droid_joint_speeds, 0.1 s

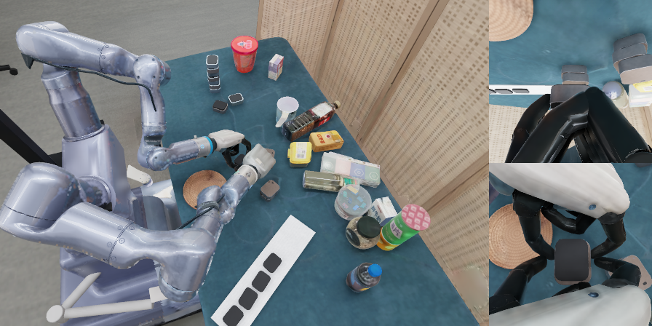R joints 52 -79 28 -91 -48 18 -20, 412 -32 120, -30 51 -81, 86 52 1, 58, tips 8 89 126, -2 136 145, -13 80 91, -31 83 85, -46 81 73. L joints -113 -111 -22 -75 -49 96 2, 405 -17 103, 36 -58 -73, 85 53 0, 46, tips 13 93 120, 31 132 139, 33 73 86, 42 80 64, 58 79 56. Camera 252 -503 907, 17 50 -85, 95 -32 0

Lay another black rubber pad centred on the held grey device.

[-0.03, -0.03, 0.05, 0.05, -0.06, -0.06, 0.02, 0.76, 0.005, 0.040, -0.052, -0.004, -0.079, -0.010, 0.000, 0.000, 0.000, 0.000, 0.000, 0.000, 0.000, 0.000, 0.000, 0.00, 0.00, 0.00, 0.00, 0.00, 0.00, 0.00, 0.75, 0.000, 0.000, 0.000, 0.000, 0.000, 0.000, 0.000, 0.000, 0.000, 0.000, 0.000, 0.000, 0.000, 0.000, 0.000]
